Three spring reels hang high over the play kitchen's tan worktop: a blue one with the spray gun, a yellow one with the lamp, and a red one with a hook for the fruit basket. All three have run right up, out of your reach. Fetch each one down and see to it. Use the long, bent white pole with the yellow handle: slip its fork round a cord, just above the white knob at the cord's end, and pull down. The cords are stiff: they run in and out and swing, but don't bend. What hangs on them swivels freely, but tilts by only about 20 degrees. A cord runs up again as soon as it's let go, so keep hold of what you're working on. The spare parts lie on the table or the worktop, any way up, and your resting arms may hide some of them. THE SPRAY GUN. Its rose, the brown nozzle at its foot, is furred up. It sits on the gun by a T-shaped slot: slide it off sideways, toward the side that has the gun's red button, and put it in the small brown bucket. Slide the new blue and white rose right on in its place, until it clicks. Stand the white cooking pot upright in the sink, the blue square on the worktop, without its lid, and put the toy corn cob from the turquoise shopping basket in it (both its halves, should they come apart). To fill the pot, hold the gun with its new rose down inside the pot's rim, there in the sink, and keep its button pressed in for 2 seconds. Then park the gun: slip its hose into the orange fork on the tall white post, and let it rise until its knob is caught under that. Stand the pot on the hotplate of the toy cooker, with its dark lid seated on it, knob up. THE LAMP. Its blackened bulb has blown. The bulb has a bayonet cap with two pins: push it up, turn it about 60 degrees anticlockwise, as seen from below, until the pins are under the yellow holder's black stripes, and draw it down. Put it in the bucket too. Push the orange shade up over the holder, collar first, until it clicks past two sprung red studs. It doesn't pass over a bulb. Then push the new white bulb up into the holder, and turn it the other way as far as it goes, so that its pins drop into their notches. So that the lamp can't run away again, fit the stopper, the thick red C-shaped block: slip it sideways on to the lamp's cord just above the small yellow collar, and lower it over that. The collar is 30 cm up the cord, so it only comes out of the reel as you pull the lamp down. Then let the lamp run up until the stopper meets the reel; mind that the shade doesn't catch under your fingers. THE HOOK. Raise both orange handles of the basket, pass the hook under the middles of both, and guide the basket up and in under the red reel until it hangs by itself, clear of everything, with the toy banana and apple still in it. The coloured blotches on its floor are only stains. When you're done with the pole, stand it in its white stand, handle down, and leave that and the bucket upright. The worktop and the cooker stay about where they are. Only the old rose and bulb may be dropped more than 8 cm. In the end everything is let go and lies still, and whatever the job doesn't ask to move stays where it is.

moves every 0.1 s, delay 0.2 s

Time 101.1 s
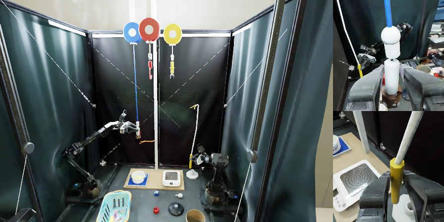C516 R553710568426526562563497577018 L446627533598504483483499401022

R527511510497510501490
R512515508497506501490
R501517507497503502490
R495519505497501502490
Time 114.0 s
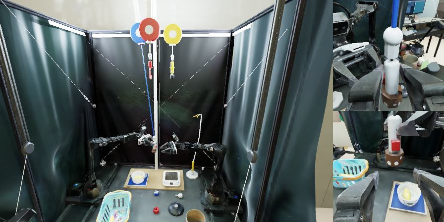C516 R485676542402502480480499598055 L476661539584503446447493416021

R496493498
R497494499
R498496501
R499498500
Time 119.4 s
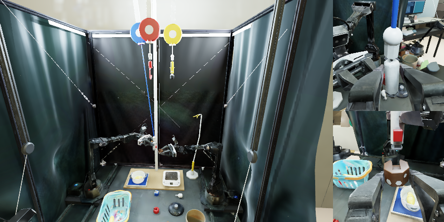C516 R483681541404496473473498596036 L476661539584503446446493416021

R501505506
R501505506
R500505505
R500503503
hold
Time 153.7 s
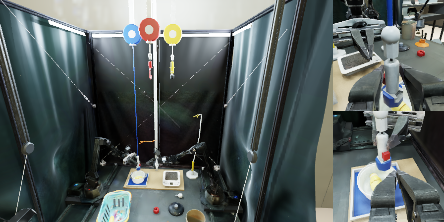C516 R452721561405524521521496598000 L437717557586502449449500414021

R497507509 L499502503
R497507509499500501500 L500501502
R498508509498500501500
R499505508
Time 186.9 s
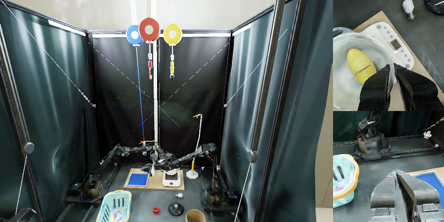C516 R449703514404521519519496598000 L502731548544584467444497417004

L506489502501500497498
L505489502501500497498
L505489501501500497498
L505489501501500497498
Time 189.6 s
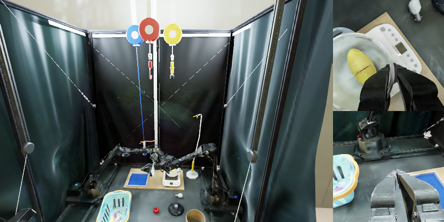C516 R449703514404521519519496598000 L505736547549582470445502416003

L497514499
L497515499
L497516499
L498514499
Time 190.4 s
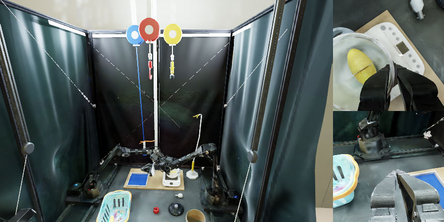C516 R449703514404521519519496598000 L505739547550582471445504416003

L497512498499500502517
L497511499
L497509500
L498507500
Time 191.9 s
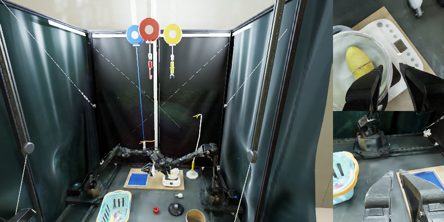C516 R451701514405524519518494598019 L504741546547583470444501417026

R529499479500492489507 L488465513
R528505478500491489500 L493477510
R531509478501489489500 L497484506
R527509479500490490500 L499487505
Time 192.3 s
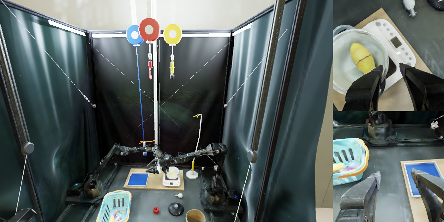C516 R461697506408537511509491599049 L500734548547583469444501417026

R528512480498491490500 L499487505
R531515480498491489500 L499487505
R529515481500491490500 L499487505
R530517482501491489500 L499490506
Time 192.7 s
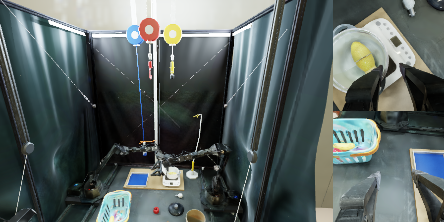C516 R471700499412548501495490599049 L500733548547583469444501417026

R533520483501491488500 L499494504
R532520485502491488500 L500496503
R532521487502492488500 L500498501
R534523487502491488500
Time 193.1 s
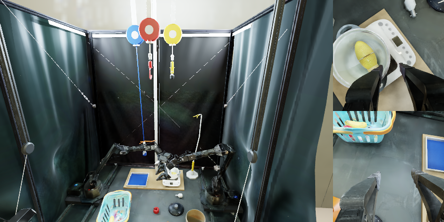C516 R481705493420559492483490598049 L499731549548582470445502417026

R533523488502492488500
R534525490502493487500
R535527492503493487500
R536527493503493487500
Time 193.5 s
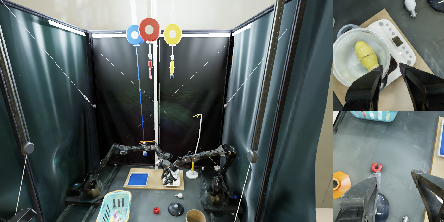C516 R492712488430570486472491596049 L499730549548582470445502417026

R536528494503494487500
R536530495503494486500
R536530495503494486500
R535532497503495486500
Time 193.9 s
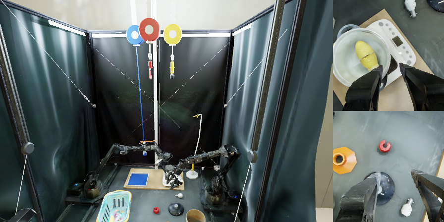C516 R504720485442580483463492593049 L499730549548582470445502417026

R534533498503495487500
R530532499503496488500
R522524499502497491500
R516523499502498493500
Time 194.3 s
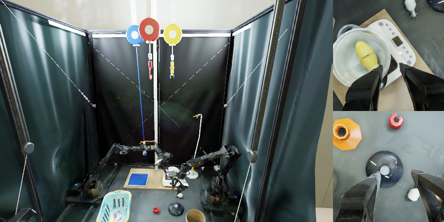C516 R515729484455588483456495590049 L499730549548582470445502417026

R513524499502499494500
R512524499501499495500
R510521499501500495500
R508518499501500496500
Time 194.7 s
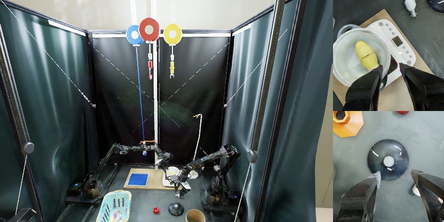C516 R520736484461591484453495588049 L499730549548582470445502417026

R507516499501499496500
R508515499500500496500
R508514500500500496500
R507514500500500496500
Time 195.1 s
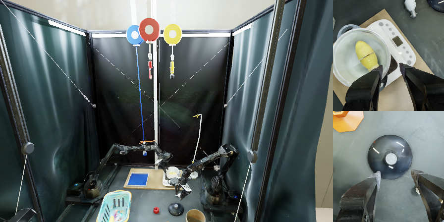C516 R521740483463592485453496588049 L499730550548582470445502417026

R507514499500500496500
R506511499500500497500
R505508499
R505507500
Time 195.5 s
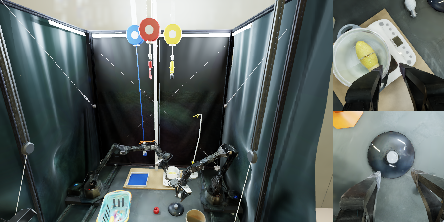C516 R522743483464592485453496588049 L499730550548582470445502417026

R505507500
R505506500
R503504500
R502503500
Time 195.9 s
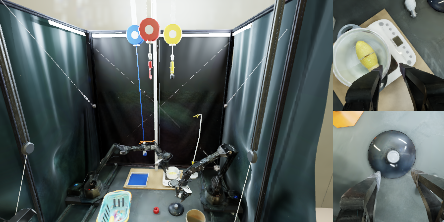C516 R523744483465592485453497588049 L499730550548582470445502417026

hold
hold
hold
hold
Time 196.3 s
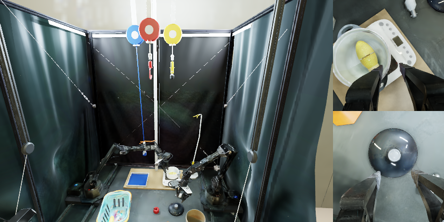C516 R524744483466593485453497588049 L499730550548582470445502417026

R495510497
R492518495499501499500
R491519495
R492518496
R494516496
R495514496
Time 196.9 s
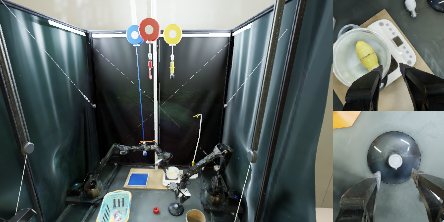C516 R521750482467593484453498588049 L499730550548582470445502417026

R497511497
R497509498
R498506498
R498505498
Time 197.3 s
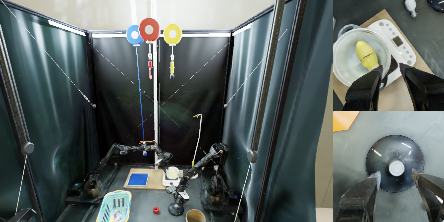C516 R519755481467593484453499588049 L499730550548582470445502417026

R498506498
R497507498
R498505498
R499502499
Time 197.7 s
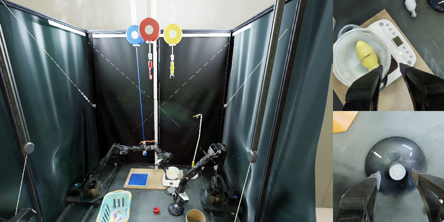C516 R518757481467593484453499588049 L499730550548582470445502417026

hold
R500500500500500500460
R500500500500500500460
R500500500500500500463
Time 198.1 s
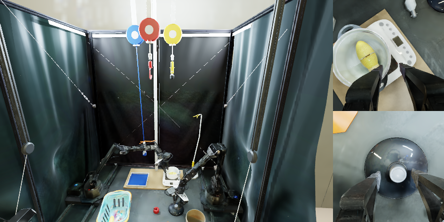C516 R518758480467593484453499588043 L499730550548582470445502417026

R500499499500500500475
R500499500500500500475
R500499499500500500475
hold
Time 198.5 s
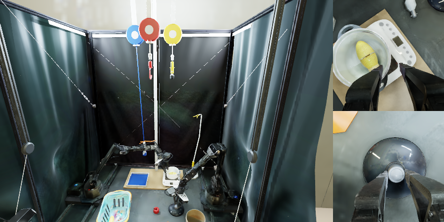C516 R518758480467593484453499588026 L499730550548582470445502417026

hold
hold
hold
R500479500 L494481493
R499459500 L488462486
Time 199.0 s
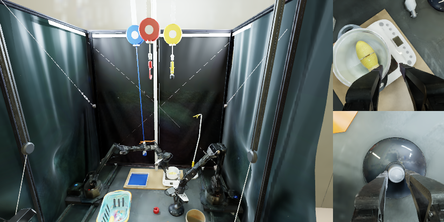C516 R518758480467593484453499588026 L499730550548582470445502417026

R498445508500504501490 L481454474
R499442516501510500490 L479457464
R500446531502514500490 L477466454
R501451542503515500490 L476472448
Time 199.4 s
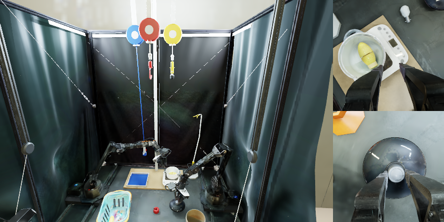C516 R520745481468594485457500590026 L495717547550582472447503416026

R502462545502514500490 L479489453
R501470544502514500490 L482504461
R500476540501512500490 L485515467
R500478540501511500490 L491514478
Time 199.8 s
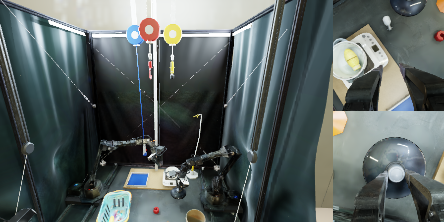C516 R522731493468594492472499596026 L487706532550581471446504416026

R499480541501511501490 L496512488
R499481541501511501490 L498510493
R499483542501511501490 L499510494
R499485543501511500490 L499509495
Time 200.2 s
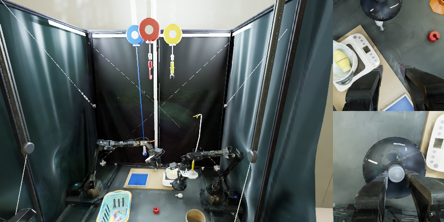C516 R524725507469595498485498599026 L484707527550581471445504416026

R498487542501511500490 L499510496
R497490543501511500490 L500507496
R496492544501511499490 L500506497
R495493545500511499490 L501505498
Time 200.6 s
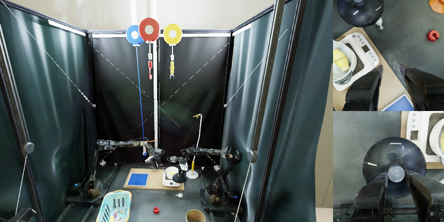C516 R526720520470595503498497600026 L483708527550582471445504416026

R493497545501511499490 L500505499
R491501546501511500490 L500505500
R489503544501511500490 L500503500
R485508538501511500490 L500503500
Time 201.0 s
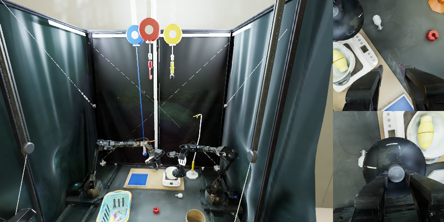C516 R525720534472596506511497599026 L483709526549582471445503416026

R483511531501510500490 L501501500
R482511524501508501490
R485509521502507501490
R488506518502506501490
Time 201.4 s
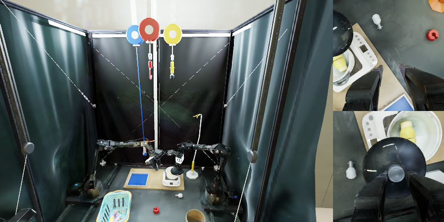C516 R521724545475596509522496597026 L483710526549582471445503416026

R491502513501504501490 L500498500
R492500512
R493500512
R493500513
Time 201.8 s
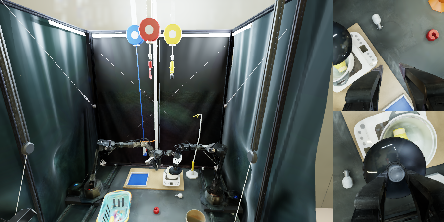C516 R518727549476596511527496596026 L483710526548582471445502416026

R493499513
R494499514
R494499514
R495498512
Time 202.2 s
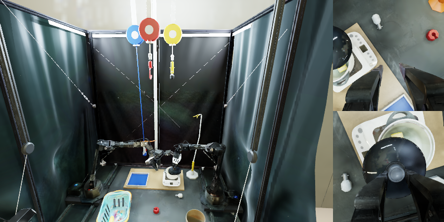C516 R517728551476597511528496596026 L483710526548582471445503416026

R496497509
R497496508
R498496507
R498496507
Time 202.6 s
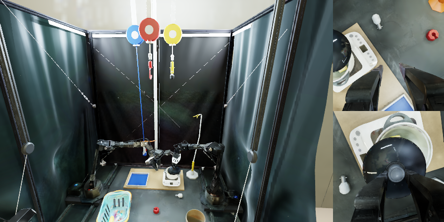C516 R516729552476597511528496596026 L483710526548582471445503416026

R498496507
R498497505
R499498503
R499499502
hold
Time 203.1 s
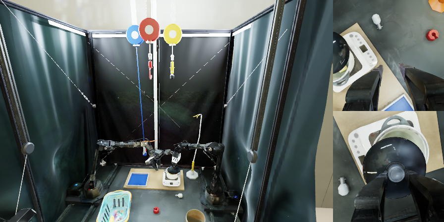C516 R515728554475596512528496596026 L483710526548582471445503416026

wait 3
R500506506
R499509510501500499490
R499509510
R498508507
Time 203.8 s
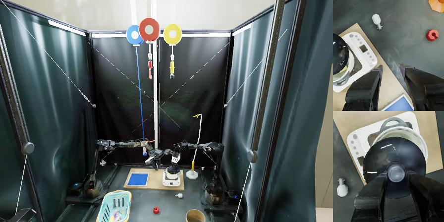C516 R515729555475596512528495596026 L483710526549582471445503416026

R498509505
R498507503
R499505502
R500503501
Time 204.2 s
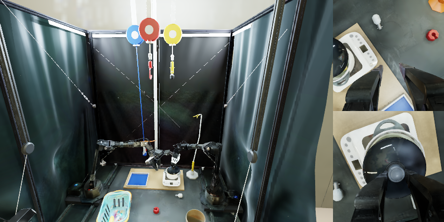C516 R514732557476596513528495596026 L483710526549582471445503416026

R499502500
R498501500
R496501501
R494500501
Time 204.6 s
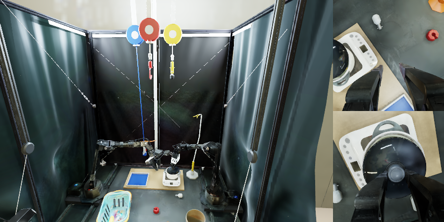C516 R514732558476596513528495596026 L483710526549582471445503416026

R493499501
R493500500
R495500499
R496500497
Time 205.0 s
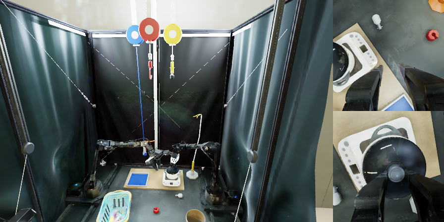C516 R513733559475596513529494596026 L483710526549582471445503416026

R498500497500499500516
R498500496500499499516
R498500497500499500515
R498500496
